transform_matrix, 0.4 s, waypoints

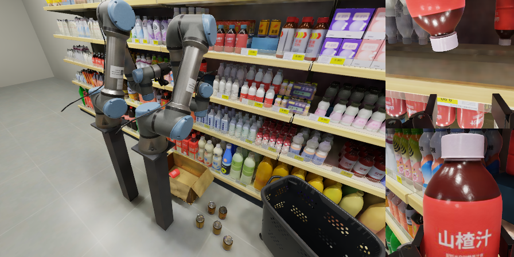R 497 -83 914, 61 77 -18, 78 -62 0, 66. L 447 -39 1048, 96 -28 7, 28 96 0, 55. Camera -455 -775 1298, 69 49 -54, 58 -81 0
right matrix: 0.117 0.784 0.609 0.497 0.143 -0.620 0.771 -0.083 0.983 -0.003 -0.185 0.914; gripper: 0.066
left matrix: 0.066 0.276 0.959 0.447 -0.021 0.961 -0.275 -0.039 -0.998 -0.002 0.070 1.048; gripper: 0.055

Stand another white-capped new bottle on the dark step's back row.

right matrix: -0.006 0.785 0.619 0.525 -0.001 -0.619 0.785 -0.057 1.000 0.004 0.005 0.964; gripper: 0.025
left matrix: 0.067 0.276 0.959 0.447 -0.021 0.961 -0.276 -0.039 -0.998 -0.002 0.070 1.048; gripper: 0.054
